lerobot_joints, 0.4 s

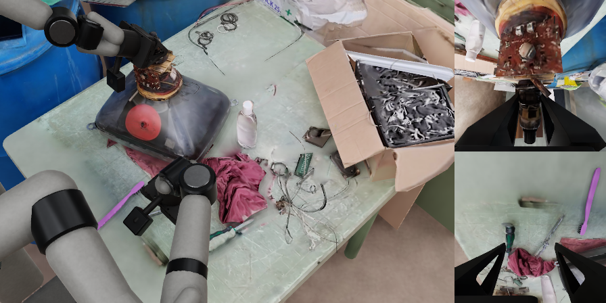R joints -9 77 -13 -142 -27 -49 -86, 302 -182 108, -1 1 -100, 1 100 1, 89. L joints -111 35 -113 -101 -43 8 -32, 515 97 260, 77 0 -64, -1 100 -1, 33. Camera 5 -628 1086, 41 41 -82, 70 -71 0
{"right_j1.pos": -8.8, "right_j2.pos": 76.7, "right_j3.pos": -13.1, "right_j4.pos": -141.6, "right_j5.pos": -26.8, "right_j6.pos": -49.0, "right_j7.pos": -86.4, "right_grip.pos": 99, "left_j1.pos": -110.8, "left_j2.pos": 35.3, "left_j3.pos": -113.4, "left_j4.pos": -100.8, "left_j5.pos": -43.2, "left_j6.pos": 7.7, "left_j7.pos": -31.8, "left_grip.pos": 36}

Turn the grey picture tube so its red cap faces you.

{"right_j1.pos": -8.8, "right_j2.pos": 76.7, "right_j3.pos": -13.1, "right_j4.pos": -141.6, "right_j5.pos": -26.8, "right_j6.pos": -49.0, "right_j7.pos": -86.4, "right_grip.pos": 99, "left_j1.pos": -110.7, "left_j2.pos": 35.6, "left_j3.pos": -114.2, "left_j4.pos": -99.3, "left_j5.pos": -46.4, "left_j6.pos": 5.1, "left_j7.pos": -27.3, "left_grip.pos": 0}
